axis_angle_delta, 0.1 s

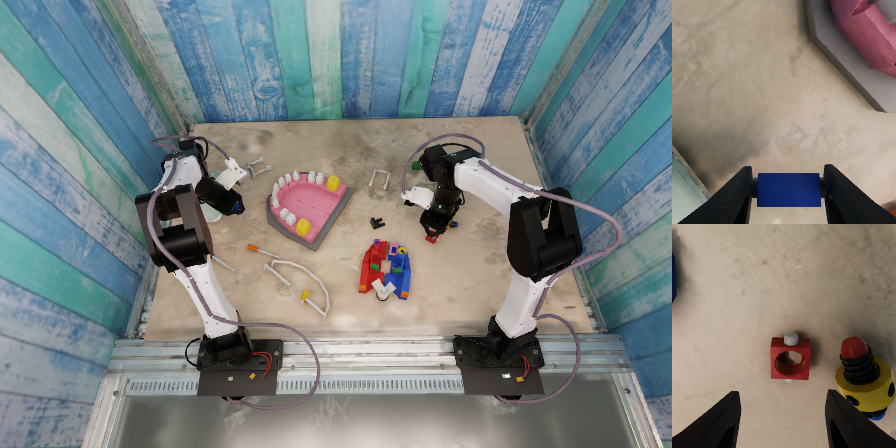R 310 -188 64, -4 -1 -100, 82 -57 -3, 45. L 391 353 55, 18 -31 -93, -62 -77 13, 39. Camera -176 59 924, 50 1 -86, -1 -100 -2

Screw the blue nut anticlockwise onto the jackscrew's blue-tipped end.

right position: 0.1 -0.6 1.7; rotation: 0.45 -0.86 0.24 2.3; gripper: 4.6
left position: -2.1 0.9 0.8; rotation: 0.57 0.78 0.24 14.7; gripper: 2.8
